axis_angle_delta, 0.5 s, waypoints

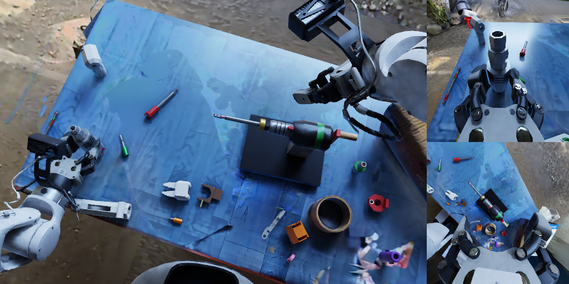R 535 -148 360, 41 28 -87, 72 -69 11, 119. L 431 329 78, 95 -11 -29, -11 -99 3, 44. Camera 232 -15 857, 30 5 -95, 17 -98 0

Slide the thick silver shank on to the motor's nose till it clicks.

right position: 0.0 0.0 0.0; rotation: -0.29 -0.54 -0.79 0.1; gripper: 12.0
left position: 3.6 -7.3 3.6; rotation: -1.00 0.03 0.05 30.4; gripper: 0.0
